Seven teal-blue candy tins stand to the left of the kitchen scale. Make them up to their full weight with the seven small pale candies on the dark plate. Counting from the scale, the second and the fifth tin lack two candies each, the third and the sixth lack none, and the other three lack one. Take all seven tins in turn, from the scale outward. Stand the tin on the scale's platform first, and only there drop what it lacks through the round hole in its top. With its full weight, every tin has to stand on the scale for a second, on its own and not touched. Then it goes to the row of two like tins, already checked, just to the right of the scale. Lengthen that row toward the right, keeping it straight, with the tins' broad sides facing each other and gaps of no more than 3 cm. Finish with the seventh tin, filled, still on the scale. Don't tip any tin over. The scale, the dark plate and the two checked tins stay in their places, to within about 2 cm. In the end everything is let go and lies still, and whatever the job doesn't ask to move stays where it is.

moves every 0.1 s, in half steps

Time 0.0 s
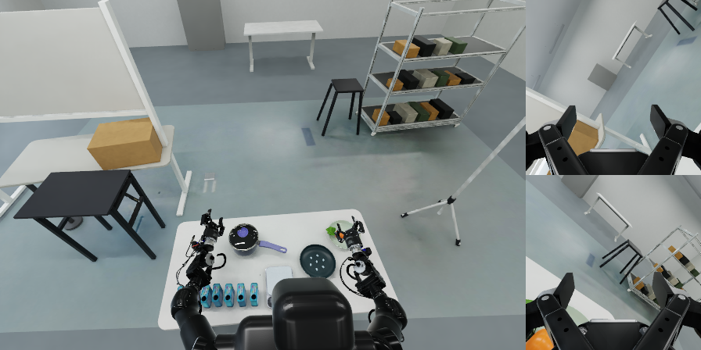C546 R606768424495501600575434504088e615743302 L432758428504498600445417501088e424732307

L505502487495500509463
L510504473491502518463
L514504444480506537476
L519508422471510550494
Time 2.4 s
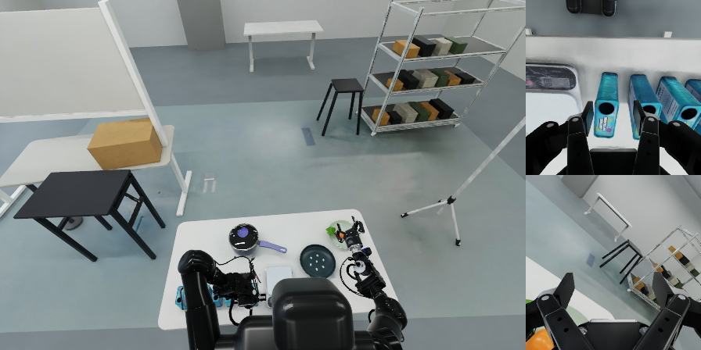C546 R606768424495501600575434504088e615743302 L482790327503598517599496510052e444680326

L516512486494510503500
L505502498
hold
hold
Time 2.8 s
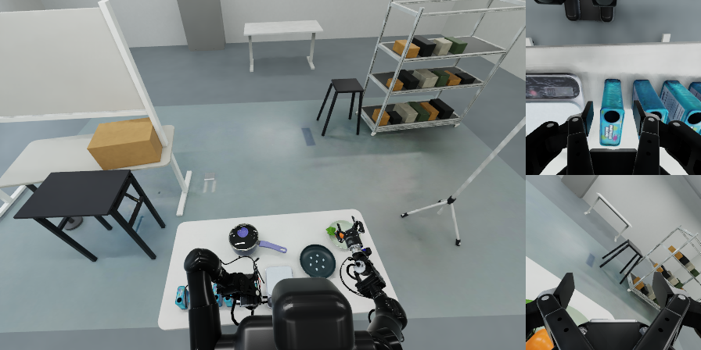C546 R606768424495501600575434504088e615743302 L483791326502599515600497507052e448680327

hold
L500504496501504498500
L500506491501508498500
L500520496502508501500e536498505
L501532507504508502500e548502507
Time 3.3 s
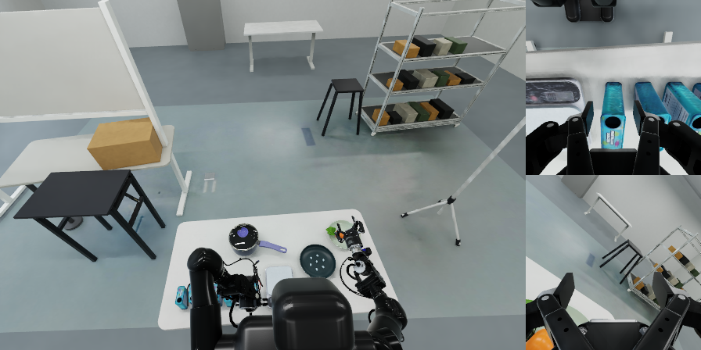C546 R606768424495501600575434504088e615743302 L483793325503599516600496504052e450680327

L501532537508506502500
L501528557512502499500
L501520557512500499500
L501514550511500501500e524502502
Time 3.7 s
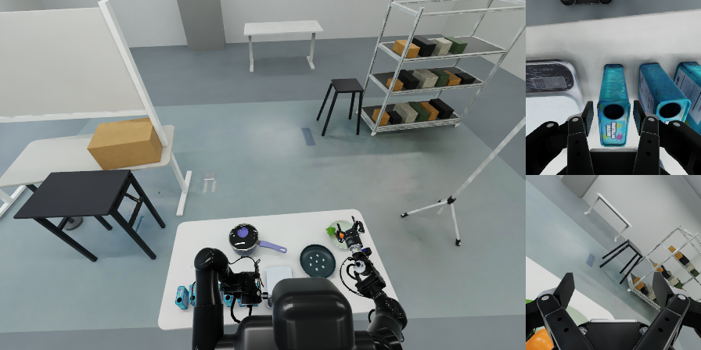C546 R606768424495501600575434504088e615743302 L483798335503597523600497501052e455683329

L500508534507500499500e524496502
L501500523504502500500
L499498511503500499460
L500500504502500501460
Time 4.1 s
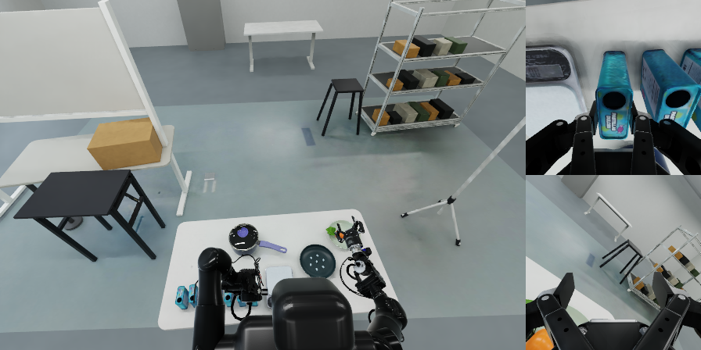C546 R606768424495501600575434504088e615743302 L483799340504596527600496500037e458682329

L500500500500500500463
L500500500500500500465
L498488499500500500465
L498476499500500500465
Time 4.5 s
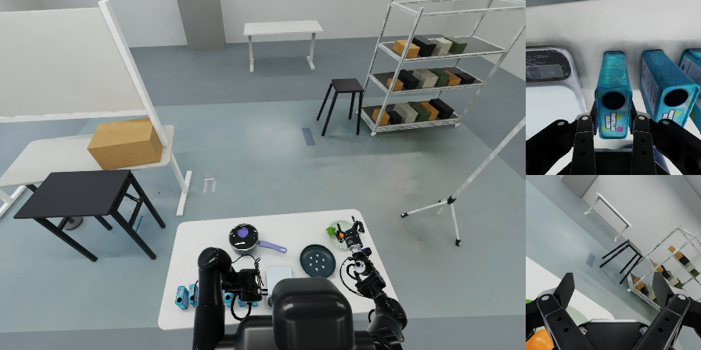C546 R606768424495501600575434504088e615743302 L483798340503596527600497500036e458680328

L501452503
L501434503
L501442507e502440476
L501458507e510452478
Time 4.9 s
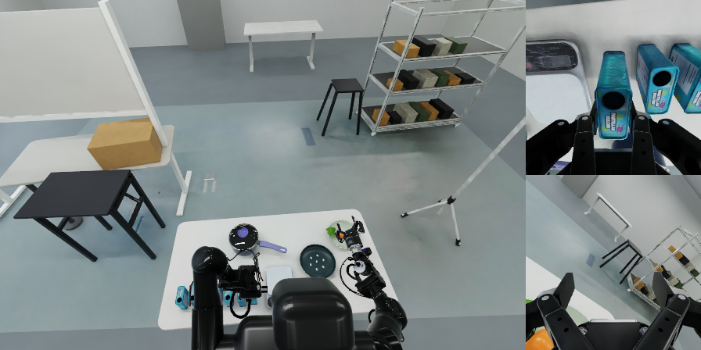C546 R606768424495501600575434504088e615743302 L483787340503596526600496501036e456671324

L500478504
L501494503
hold
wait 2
L507500504500510500490
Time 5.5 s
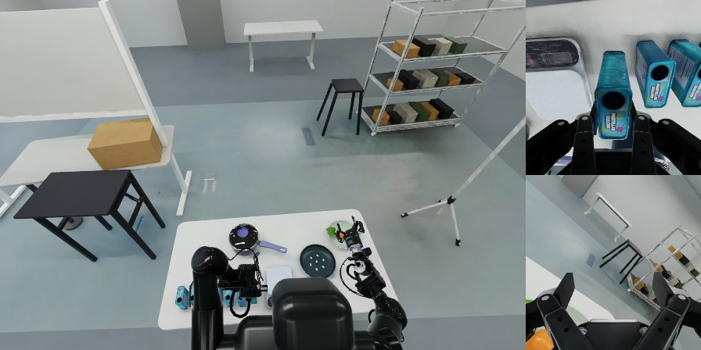C546 R606768424495501600575434504088e615743302 L483786340504596527600496499036e457669323

L517500507500520500490
L533498515500542500490
L543498521500558500490
L548498525503564499490
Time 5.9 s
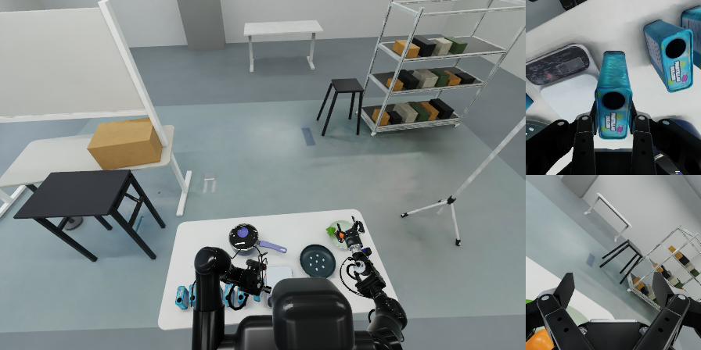C546 R606768424495501600575434504088e615743302 L491786343513596523594496465036e460668323

L550498525502568501490
L550498525502568501490
L551498527503568499490e494518511
R494500494496500491460 L549500526502568501490e490526515
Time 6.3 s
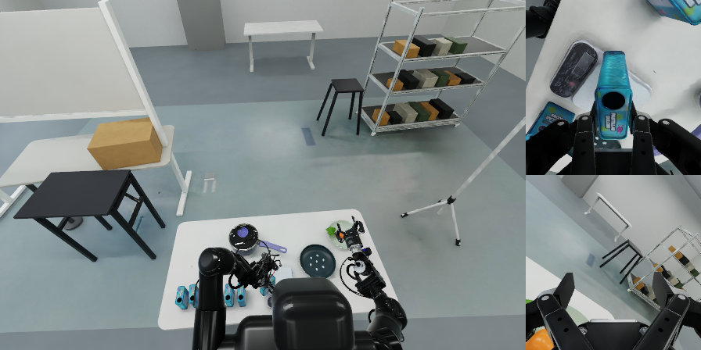C546 R606768424495502600574433505082e616743301 L503785348523596514562497422036e463669324

R488500489490500481460 L552502525498564499490
R476496478481496463460 L553506524500566500490
R465496468475492448468 L553512524501566498490
R459490462472488442480 L541520517500552500490e511548517
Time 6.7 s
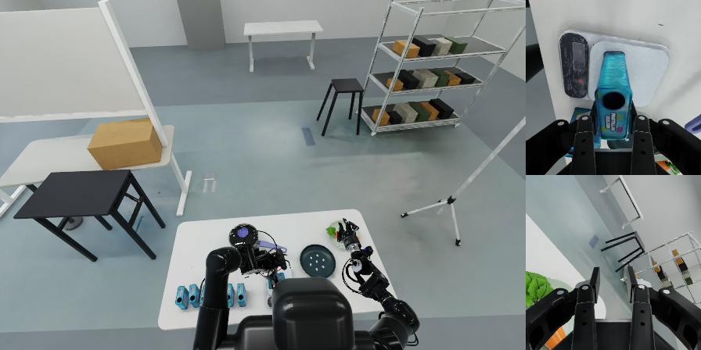C546 R601769419496520598551416519030e623737299 L514787353527596502518497402036e467675326

R457492461468486440491 L532524512500540500490e504552518
R455484465472480442500 L520520504498520499490
R454484467472476442500 L510514503
R457486466469472443500 L505506498500502500521
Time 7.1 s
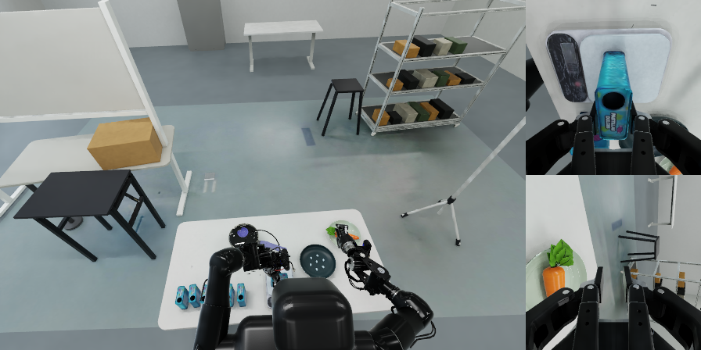C546 R592769410496545589507411545025e630724302 L517790354527596498505497400037e467682328

R456482468470470446500 L503500499500502500521e477516506
R461482468471466448500 L503498499500500500517e471518507
R456482468472464451500
R460482469471460453500 L495488502
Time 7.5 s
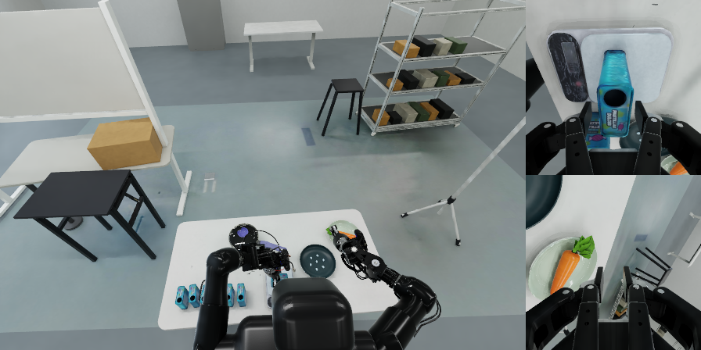C546 R584768401496567574462430561025e628708311 L517790354527596498505496400056e464683329

R454484467469456456500 L495474502
R463480471471456457500 L477456501499494497500
R467478473471452457500e423358543 L460444499500488496500e429468489
R468488474475450462500 L426454499500470491500e390474482
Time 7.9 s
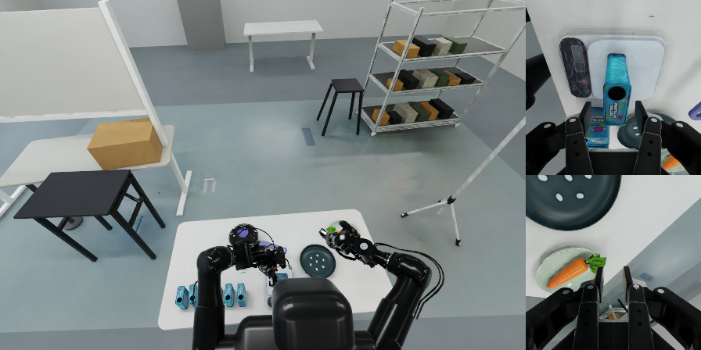C546 R577768393495583555429458557025e619685320 L513783353528596498508496400056e458678327

R470500475475450466500 L397470497499456486500
R477548463473456474500 L376482495497448485500
R484576462480458478500 L370488494498444483500
R491608450478460482500e449522532 L366490492499442481500
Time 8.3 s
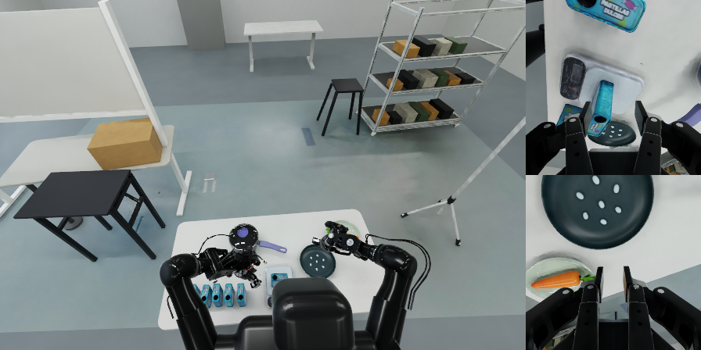C546 R571778385496593537406484529025e606681326 L486779352539592510547490412056e430674316

R489620449476462485500e441532534 L366490492499442481500
R496618452479462484500 L368492493500442482500
R494614452480464487500 L365492494500444482500
R496584461484474492500 L364492491501444480500
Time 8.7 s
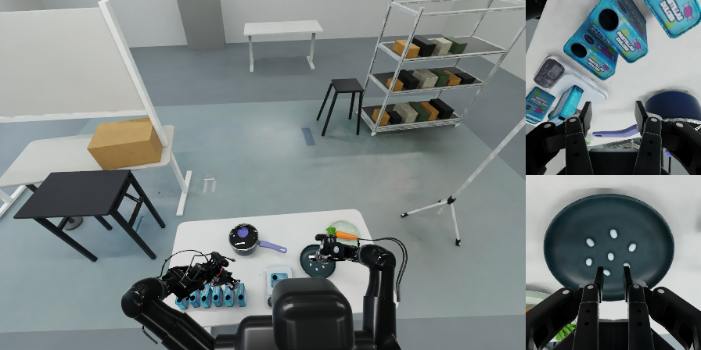C546 R570799377497597523400496507025e597689332 L462778350544587524573482434056e410676299

R495556475490484497500 L363492493503444481500
R498526490496492500500e478510507 L366492492504446484500
R501510494e482496504 L370494492506448485500
R503498504 L404496494504462488500
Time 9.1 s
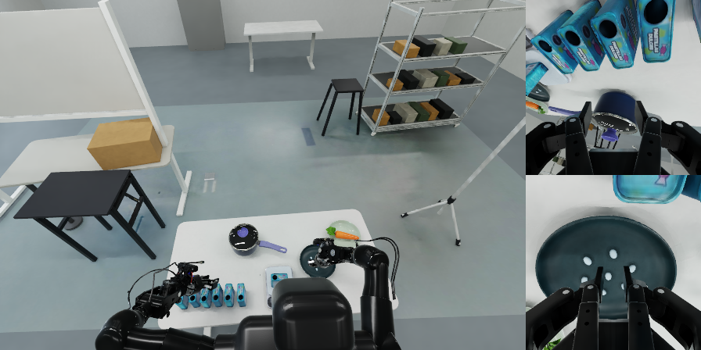C546 R569806373497598518400497499025e593692334 L436776349543579544589471466056e401680277

L431498493500476496500
L466498496500490500500
L487500495
L495500497
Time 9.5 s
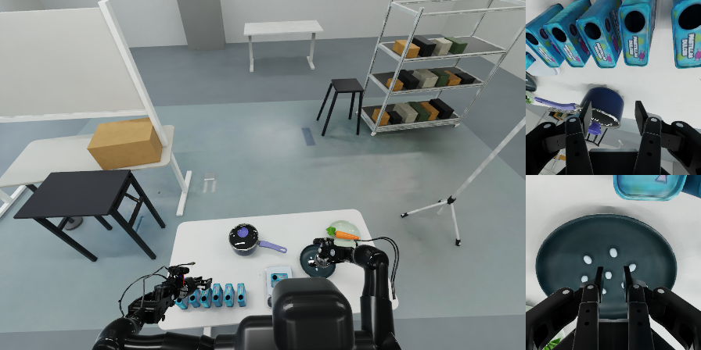C546 R569806373497598519400497499025e593692334 L428776348540578549592468476056e400682272

L495500497
L495500497
L495500497
L496502495
hold
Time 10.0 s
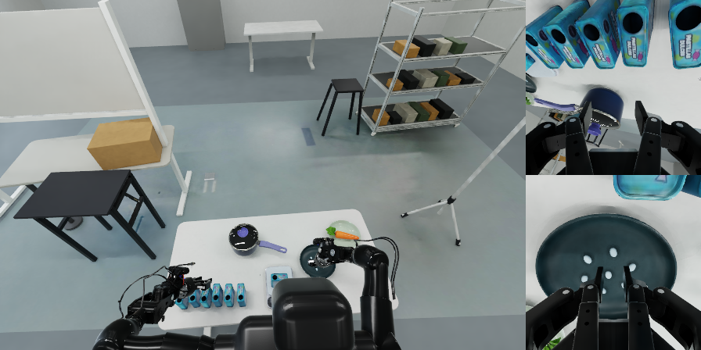C546 R569806373497598519400497499025e593692334 L427776347539578548592469475056e400682271

hold
hold
hold
R500508500
R500516500
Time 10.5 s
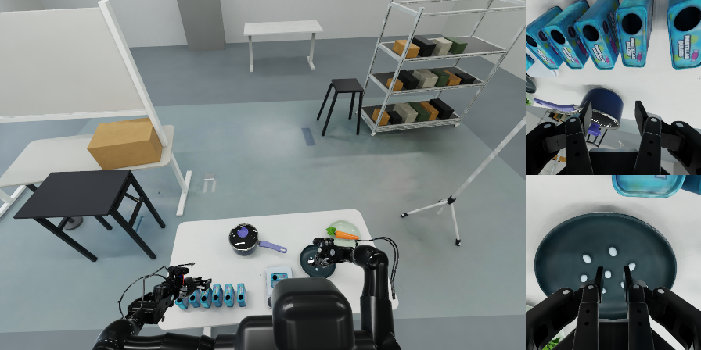C546 R569807374497598519400497499025e593693334 L427776347539578548592469475056e400682271

R502534496
R502546496
R502546496
R502540496
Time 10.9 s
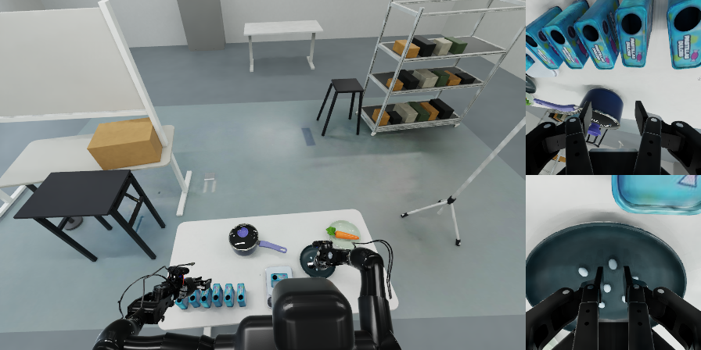C546 R569814374497598519400497499025e591699335 L427776347539578548592469475056e400682271

R501526498
R502516496
R501508498501500498475
R501504498501500498475
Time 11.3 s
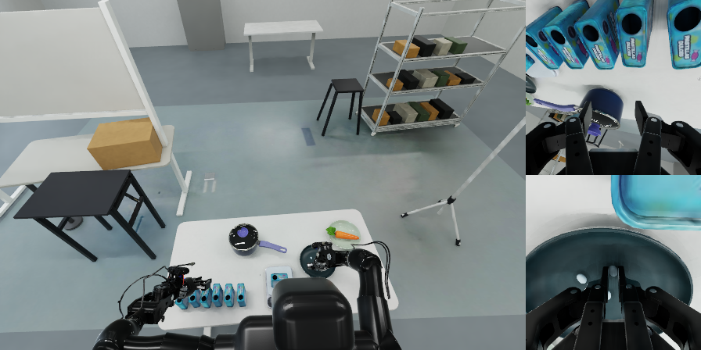C546 R569817374497598519400497499013e590701335 L427776347539578548592469475056e400682271

R501504498500500500487
R502504496500500500493
R500490496498500499493
R500476496498500499493
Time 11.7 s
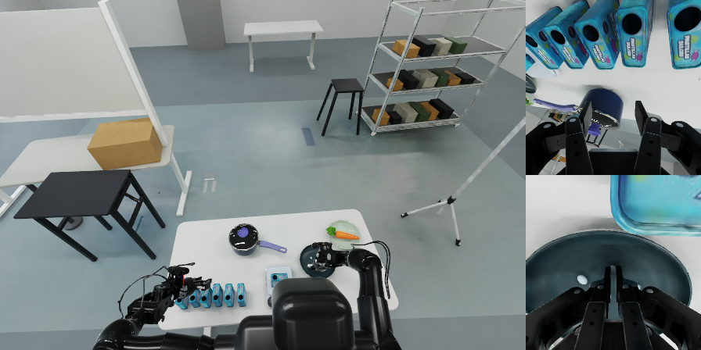C546 R569816373498598518400498499008e590699335 L427776347539578548592469475056e400682271

R481446492502484501493
R465428488504470502493
R442426478505452503493
R426430469506436501493
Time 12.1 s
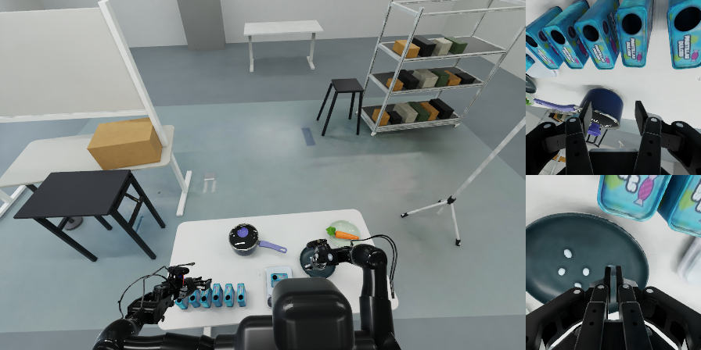C546 R561802370492598520404498471008e590688333 L427776347539578548592469475056e400682271

R417438460505430503493
R414442461506430506493
R415446459504430505493
R414448461504428505493
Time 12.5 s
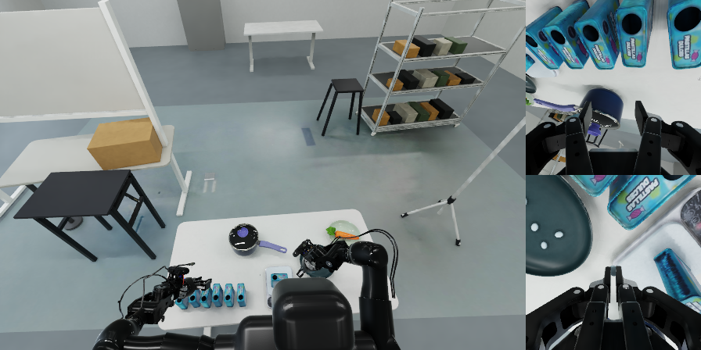C546 R543791363479597516432497426008e586679332 L427776347539578548592469475056e400682271

R415454464503432506493e483478493
R416458467503438506493e481486497
R415474473502448505493
R415488482503456504493
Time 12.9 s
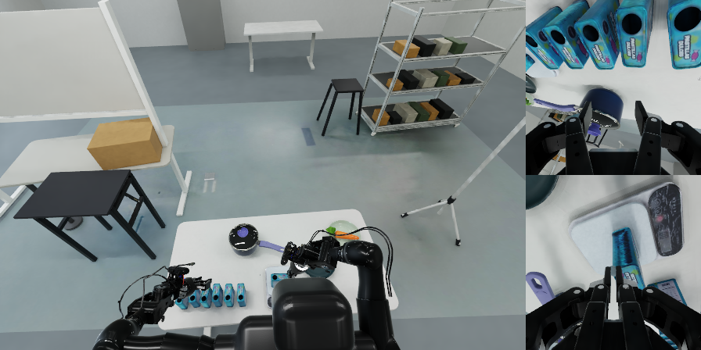C546 R528784357471595507466497406008e581676331 L427776347539578548592469475056e400682271

R419500486503462504493
R421502487500468504493e460530508
R442504490501478503493e477532508
R461504493499486502493
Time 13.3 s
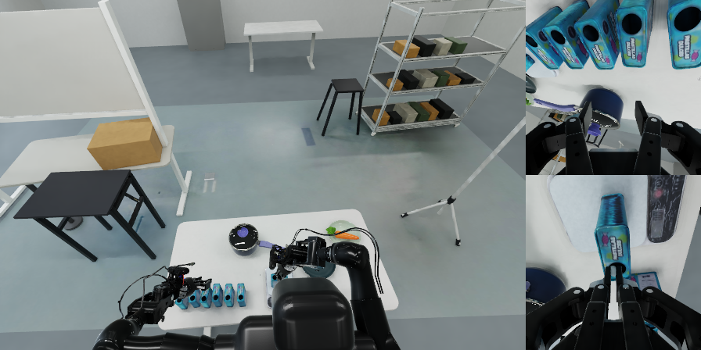C546 R512785354468595501490497401008e573681332 L427776347539578548592469475056e400682271

R482502495499492502493
R494502499
hold
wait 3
R498500499500500500517
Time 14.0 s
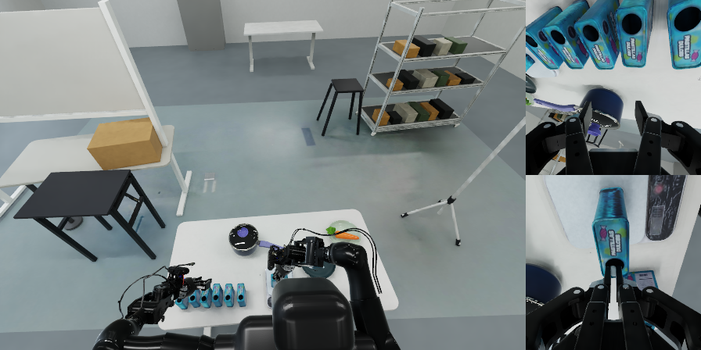C546 R510785354468595500492497400010e572682332 L427776347539578548592469475056e400682271

R498498499500500500517
R500498500500500500512
Re513512505
R504496500498498499533e518512505
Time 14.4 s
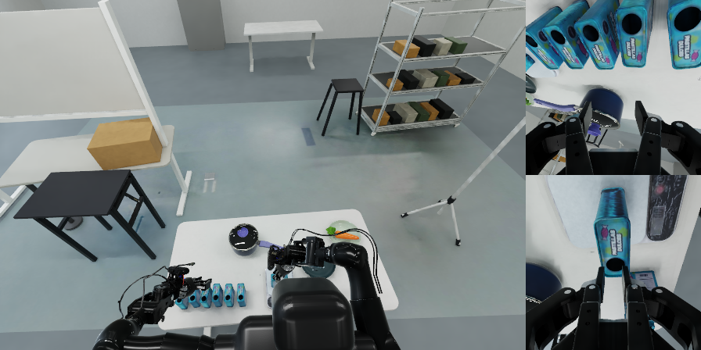C546 R510785354468595500493498400023e573682333 L427776347539578548592469475056e400682271

R508496498498498499533
R520492504502492496521
R528488503501488494505
R521488507500492496500
